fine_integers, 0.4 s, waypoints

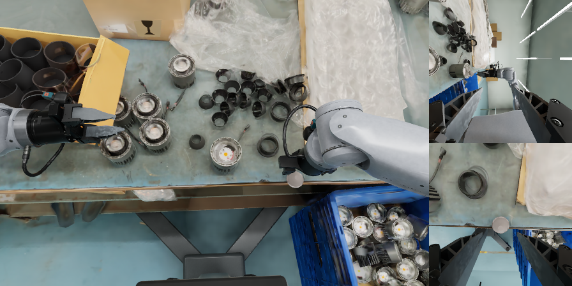R 290 -221 64, 0 0 -100, 0 -100 0, 61. L 351 188 234, 0 -100 0, 0 0 100, 57. Camera 101 -1 777, 36 -1 -93, -4 -100 0
28961,-22068,6357,-31414,6,23,6110,35099,18774,23447,15754,9,15,5732

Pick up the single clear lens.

28606,-22250,1300,-31414,-10,-10,6062,35090,18775,23443,15760,7,24,5650
